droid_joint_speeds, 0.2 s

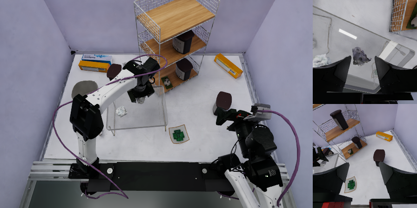R joints 14 11 40 -35 14 17, 182 -292 287, 100 2 -9, -1 -96 -26, 91. L joints -38 110 103 -71 -18 -63, 328 80 155, 34 16 -92, 44 -90 0, 65. Camera -156 -10 940, 49 2 -87, 0 -100 -2

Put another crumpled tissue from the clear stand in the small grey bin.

[0.00, 0.00, 0.00, 0.00, 0.00, 0.00, 0.00, -0.01, -0.01, -0.02, 0.02, 0.00, 0.00, 0.42]
